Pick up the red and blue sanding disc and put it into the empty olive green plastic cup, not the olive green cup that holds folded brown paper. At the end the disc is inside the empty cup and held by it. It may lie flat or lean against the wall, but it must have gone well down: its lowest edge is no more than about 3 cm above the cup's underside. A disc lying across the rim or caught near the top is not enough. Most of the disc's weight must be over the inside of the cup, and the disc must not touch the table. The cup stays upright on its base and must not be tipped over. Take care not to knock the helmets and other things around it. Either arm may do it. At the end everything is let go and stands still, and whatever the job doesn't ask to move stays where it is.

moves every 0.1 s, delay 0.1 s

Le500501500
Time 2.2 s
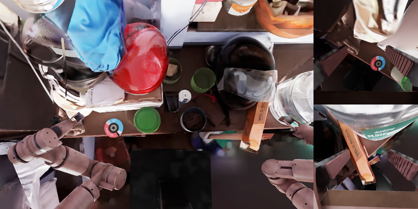C582 R637707258501595532573521435082e605681216 L414707261500595530578481560082e448678215

L499502499500498500500e500503498
L498503499500496501500e499505496
L498505498499494502500e498508494
L498506498499493502500e497510492
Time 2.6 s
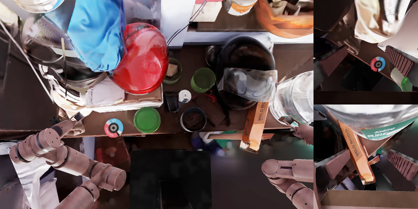C582 R637707258501595532573521435082e605681216 L414708261497596529574483565082e447679214

L499506498500492502500e497511491
L499508497500491503500e496513488
L501509497500490503500e496514487
L503510496500490503500e496514486
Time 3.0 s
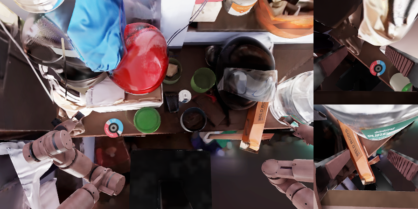C582 R637707258501595532573521435082e605681216 L413710260489595529566485573082e445684211

L504511495501490503500e495515484
L506512494502489502500e495515482
L509513493502489501500e495515481
L512514492502489501500e496514481
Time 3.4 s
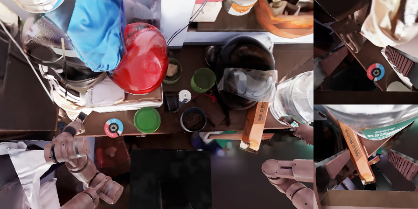C582 R637707258501595532573521435082e605681216 L415714259481594528553486583082e443690204

L514515491502490500500e496514480
L516516489502490499500e496513478
L517516488503490498500e497512478
L519516487503491497500e497512477
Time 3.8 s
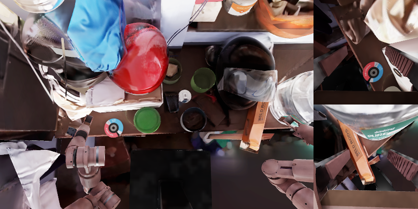C582 R637707258501595532573521435082e605681216 L422721254476593529536481591082e441696195

L521516485503491497500e497511477
L521516484502492497500e497509477
L521515483502493496500e498508478
L520514483502493495500e499507479
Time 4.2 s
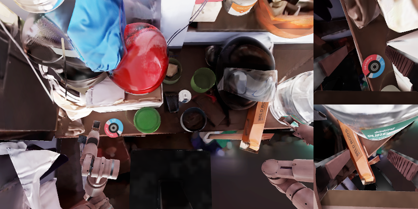C582 R637707258501595532573521435082e605681216 L430726249476592530525476594082e440700187

L519512483501493495500e499505482
L517511484501494495500e499504484
L515509486501495496500e499503485
L512507488500496497500e500502489
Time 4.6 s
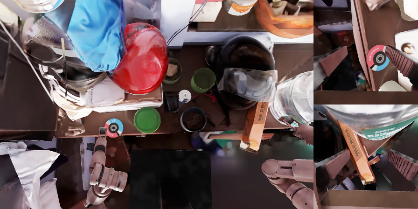C582 R637707258501595532573521435082e605681216 L437731243479593530513472595082e439702180

L509505491500497497500e501501492
L505503495e500501495
L502502498e500500498
hold
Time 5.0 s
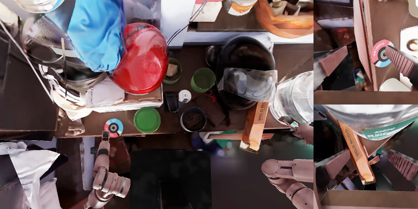C582 R637707258501595532573521435082e605681216 L441733240481593530509471595082e439703176

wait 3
L503504504503501497500
L505507507506501495500
L504509506506501495500
L504509505505502496500
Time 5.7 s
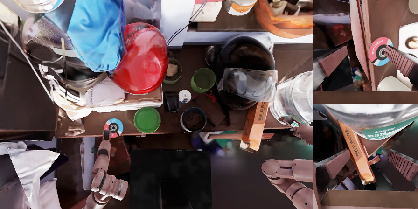C582 R637707258501595532573521435082e605681216 L443735242486592536509465593082e436704172

L503507503503501497500
L503506503503501497500e484503493
L503506504504501497500e481503490
L502506504504501497500
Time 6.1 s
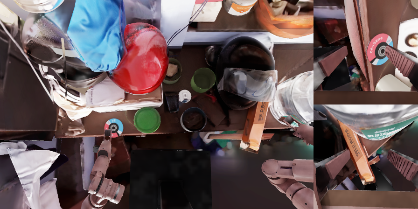C582 R637707258501595532573521435082e605681216 L444738244493590543508458590082e430705166

L502506503504501497500
L501505502503500498500
L501505502503500498500
L501505502503501497500
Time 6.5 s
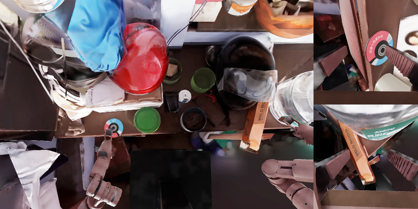C582 R637707258501595532573521435082e605681216 L446740246497588548507452588082e425706162

L500504500
L500503500
L501503501502500499500
L500503501
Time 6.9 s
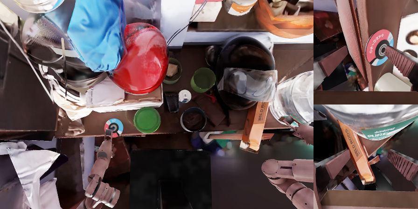C582 R637707258501595532573521435082e605681216 L446741247500586550507450586082e422706159

L499504499501500499500
L500503501
L500503500501500499500
L500502501
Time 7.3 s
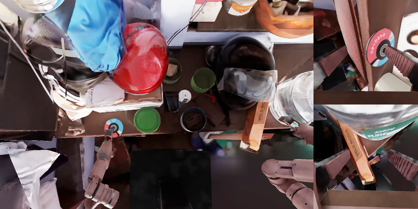C582 R637707258501595532573521435082e605681216 L447742247501585552507448585082e420705156

L500503500501500499500
L500503500
L499503499
L500502501501501499500
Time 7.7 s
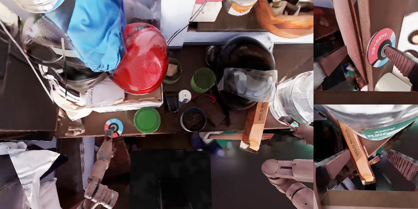C582 R637707258501595532573521435082e605681216 L447743247502585553506447585082e419705154

L500502501
L499503500
L500502500501500499500
L500502500e499498491
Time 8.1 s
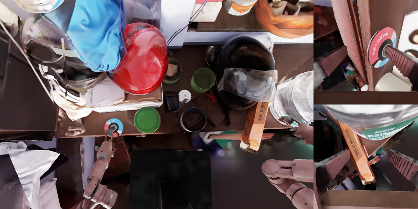C582 R637707258501595532573521435082e605681216 L447744248504584554506446584082e417705153

L500503500
hold
hold
hold
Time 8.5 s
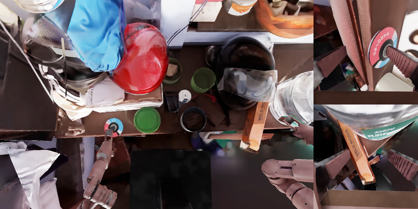C582 R637707258501595532573521435082e605681216 L447744248504584555506445583084e417705151

hold
L500501497
L500502495
L500502492
L500501491
L500501490
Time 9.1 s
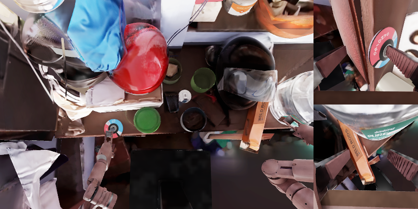C582 R637707258501595532573521435082e605681216 L447744246504583555506444583084e417704149

L500501490
L500500491
L500500492
L500494498506500499500
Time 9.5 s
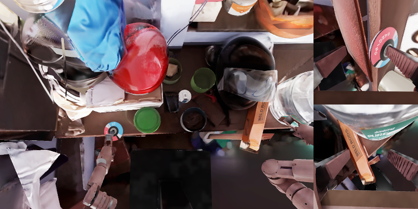C582 R637707258501595532573521435082e605681216 L447744242504583555506445583084e416703145

L500488503512500499500
L499491502512500500482
L499494501512500500483
L499496501511500500470
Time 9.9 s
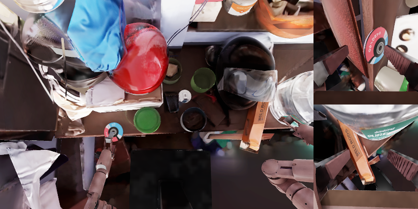C582 R637707258501595532573521435082e605681216 L448740244505571570504430571066e410699134

L499498502512500500481
L498498501507500500472e497490483
L497499498500500501483
L499493500499500500460
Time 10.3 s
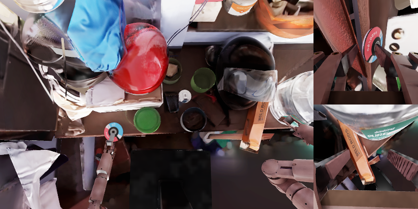C582 R637707258501595532573521435082e605681216 L447739244506564577505423564036e407695127

L500489501500500500469
L500485502500500500474
L501482503500500499476
L501479504500500499478
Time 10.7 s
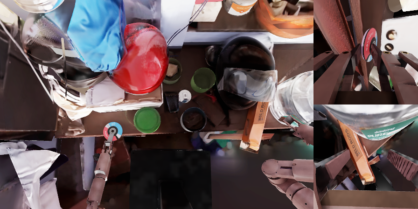C582 R637707258501595532573521435082e605681216 L447732245505564577505423564020e410696127

L500476505501500500481
L503471503505502497485e505497492
L504467501510504494488e490488480
L507463500512505493491
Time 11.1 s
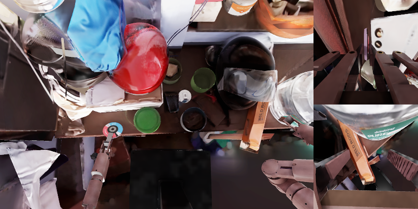C582 R637707258501595532573521435082e605681216 L449720247511557581503418557010e411695126

L513458500513506493491
L523458502513506493491
L530461504513506493491
L534462506513506493491
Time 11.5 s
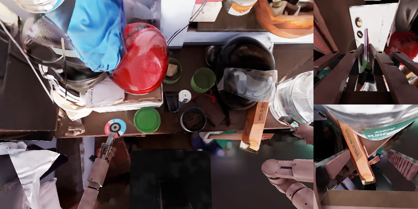C582 R637707258501595532573521435082e605681216 L456703248523540589499409542010e406691121

L534463507512505494491
L533463507511505493491
L535461507512505493491
L532465506512505494491e517506506
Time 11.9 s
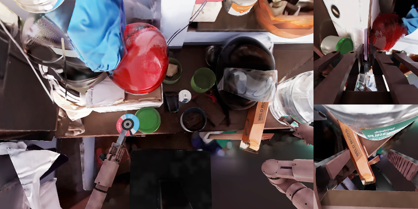C582 R637707258501595532573521435082e605681216 L471687250534521592492404525010e410693122

L528468506511504494491
L514484504505502497491
L502496502
hold
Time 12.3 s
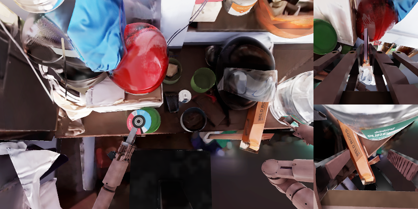C582 R637707258501595532573521435082e605681216 L481677252539508592486402514010e415695125

hold
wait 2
L502501501e501501502
L508503503501501503491e502505508
L516504506501503505491e504509516
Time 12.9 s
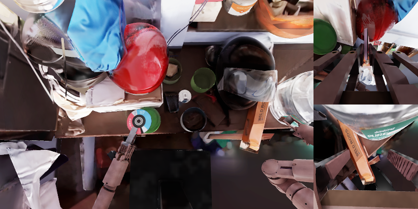C582 R637707258501595532573521435082e605681216 L482677252540508591488402514010e416696128

L524505509502505507491e506513525
L531507512503506509491e507515532
L538509515504508512491e510517541
L544509516505509515491e512516548
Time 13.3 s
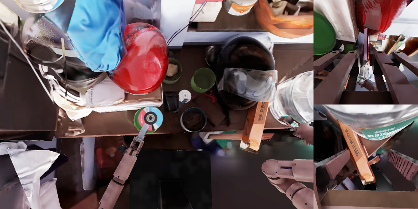C582 R637707258501595532573521435082e605681216 L495682257547511588504401511010e419702141

L546510517505510517491e514513553
L549510519506512520491e517509559
L550510521507512522491e519504563
L549510520508513524491e520498564
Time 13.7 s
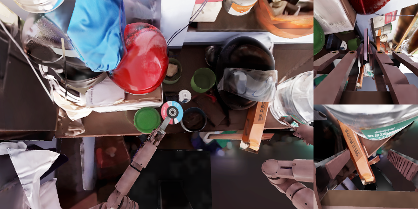C582 R637707258501595532573521435082e605681216 L513688264555519581532405501010e424705161

L546508522509513526491e521492566
L541506523509513527491e523485566
L535503523510513529491e523478563
L529499523510513528491e523473559
